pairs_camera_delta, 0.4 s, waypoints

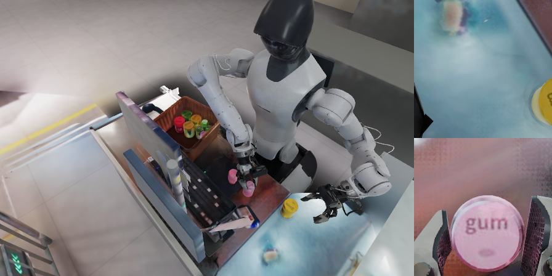R 197 221 1054, 23 97 12, -95 25 -19, 46. L 396 281 898, -78 55 30, -24 -71 66, 80. Camera 1092, -1 -64 -77

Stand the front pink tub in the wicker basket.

R: position x=-104 y=-128 z=+10 rotation rx=-0.3 ry=-3.3 rz=-3.1 grip=-46 | L: position x=-3 y=-6 z=+70 rotation rx=+3.1 ry=+15.0 rz=-3.0 grip=+1
